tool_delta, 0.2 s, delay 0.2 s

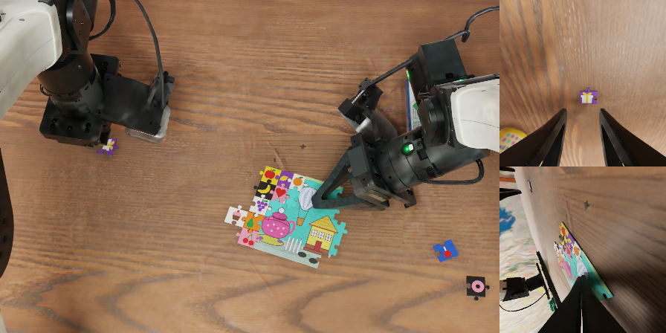R 41 838 323, -81 57 -15, 56 82 7, 0. L -222 814 406, 0 100 3, -18 3 -98, 37. Camera 850, -5 92 40, 100 5 0

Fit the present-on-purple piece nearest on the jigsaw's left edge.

R490527506488498505500 L503503519496501500501
